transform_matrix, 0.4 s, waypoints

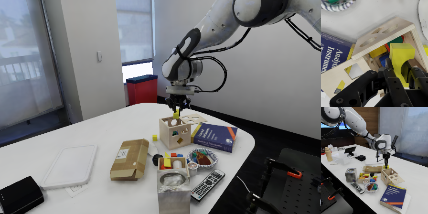R 681 -231 208, 7 -3 -100, 84 54 4, 20. Camera 158 544 616, 59 -72 -37, -78 -63 -3
matrix: -0.533 0.843 0.070 0.681 0.844 0.535 -0.026 -0.231 -0.059 0.045 -0.997 0.208; gripper: 0.020

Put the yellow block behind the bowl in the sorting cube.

matrix: -0.471 0.881 0.053 0.721 0.881 0.473 -0.031 -0.258 -0.052 0.032 -0.998 0.155; gripper: 0.000
